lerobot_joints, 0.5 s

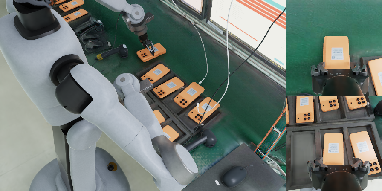R joints -32 38 -49 135 116 -7 87, 272 -141 65, 29 -1 -96, -8 -100 -2, 90. L joints -20 -44 91 -83 -132 28 -35, 581 251 38, 33 -3 -94, -5 -100 1, 77. Camera -135 -705 1063, 37 53 -77, 82 -57 0
{"right_j1.pos": -31.9, "right_j2.pos": 38.5, "right_j3.pos": -48.7, "right_j4.pos": 135.4, "right_j5.pos": 116.1, "right_j6.pos": -7.0, "right_j7.pos": 87.4, "right_grip.pos": 89, "left_j1.pos": -19.7, "left_j2.pos": -43.6, "left_j3.pos": 90.7, "left_j4.pos": -83.3, "left_j5.pos": -132.4, "left_j6.pos": 28.0, "left_j7.pos": -34.6, "left_grip.pos": 76}

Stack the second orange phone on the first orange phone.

{"right_j1.pos": -27.2, "right_j2.pos": 41.0, "right_j3.pos": -54.2, "right_j4.pos": 133.8, "right_j5.pos": 117.3, "right_j6.pos": -3.5, "right_j7.pos": 87.4, "right_grip.pos": 88, "left_j1.pos": -19.3, "left_j2.pos": -45.3, "left_j3.pos": 93.0, "left_j4.pos": -79.9, "left_j5.pos": -131.8, "left_j6.pos": 27.0, "left_j7.pos": -31.4, "left_grip.pos": 35}
